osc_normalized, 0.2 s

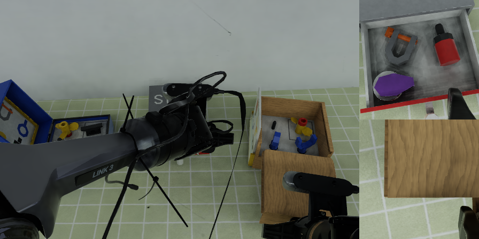R 215 -143 70, 41 -7 -91, -21 -98 -2, 14. L 407 25 100, 58 -7 -81, -12 -99 0, 30. Camera 24 42 581, 67 2 -74, -1 -100 -4

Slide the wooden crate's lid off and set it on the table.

[0.005, -0.008, -0.078, 0.021, 0.140, 0.003, 0.84, 0.000, 0.000, 0.000, 0.000, 0.000, 0.000, 0.41]
